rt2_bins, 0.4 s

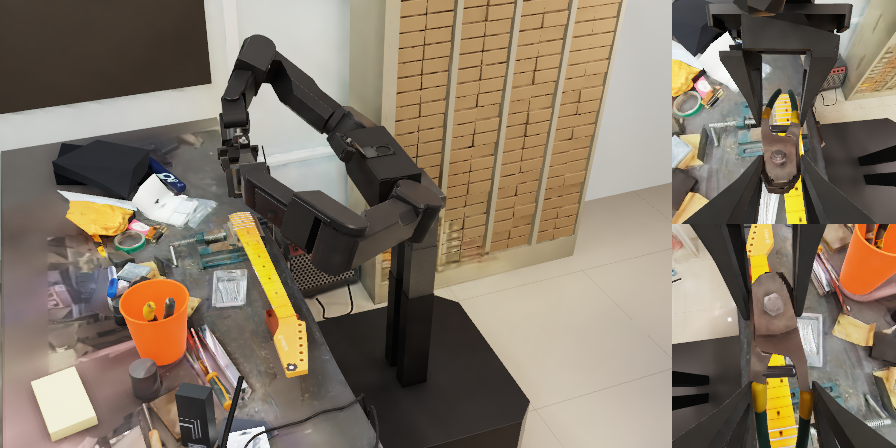R 460 -55 241, 11 70 -71, 99 -14 1, 43. L 462 6 272, -4 -78 -62, -100 8 -2, 28. Base. Camera 770 1609 1267, -26 -78 -56, -95 32 0

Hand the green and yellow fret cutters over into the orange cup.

0 129 127 127 128 127 127 72 128 129 128 128 128 129 255 128 128 128
